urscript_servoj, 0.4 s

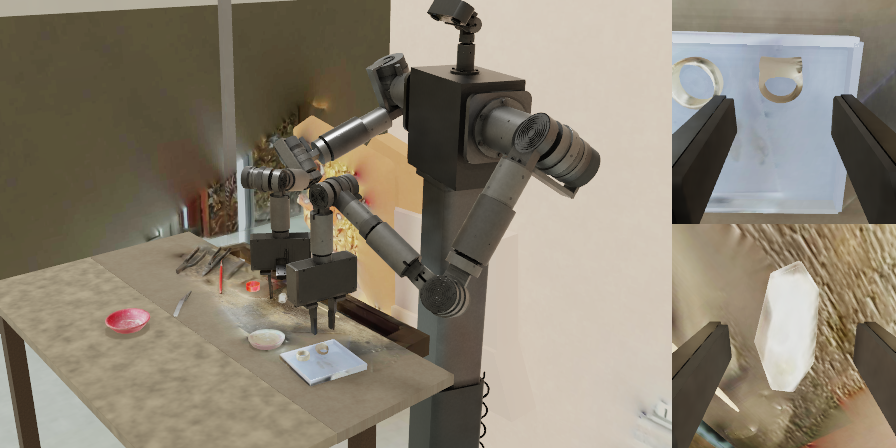R joints 158 -97 -144 -57 49 106 -25, 462 -58 17, 0 0 -100, 96 -27 0, 47. L joints -123 -85 140 -104 -33 120 17, 456 242 68, 0 1 -100, -98 -20 0, 36. Camera 954 1673 859, -33 -88 -34, -94 35 0
servoj([2.7600, -1.6876, -2.5093, -0.9885, 0.8540, 1.8582, -0.4279]) # right
rq_move(105) # right
servoj([-2.1494, -1.4800, 2.4420, -1.8234, -0.5687, 2.0956, 0.3044]) # left
rq_move(139) # left

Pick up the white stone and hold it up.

servoj([2.7364, -1.6933, -2.4674, -0.9849, 0.8030, 1.8654, -0.4612]) # right
rq_move(111) # right
rq_move(145) # left
